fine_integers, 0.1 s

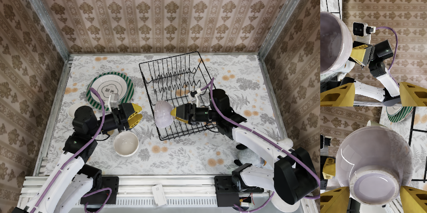R 233 -35 218, 15 94 -30, 20 -33 -92, 54. L 196 102 308, 37 -93 -4, 5 -3 100, 43. Camera -164 24 992, 49 0 -87, 0 -100 0
23276,-3506,21820,-18870,-915,-2869,5377,19588,10182,30776,15854,3344,2698,4317

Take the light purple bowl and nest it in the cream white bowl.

20430,-3819,26407,-16300,-2107,-3075,1331,19096,8046,32538,14942,2456,2150,4426
